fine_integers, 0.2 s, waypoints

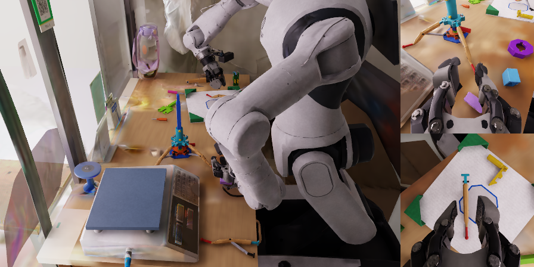R 248 -406 91, -53 45 -72, 64 77 1, 32. L 249 119 72, 55 -80 -25, -82 -57 0, 23. Camera 245 1013 825, 6 -81 -58, -100 -7 0
24848,-40566,9130,-8043,-22595,-3432,3213,24875,11853,7186,18759,-9836,14482,2337

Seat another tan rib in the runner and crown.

24651,-40825,9237,-7987,-22620,-3379,3274,24885,11914,7150,18770,-9842,14480,2388
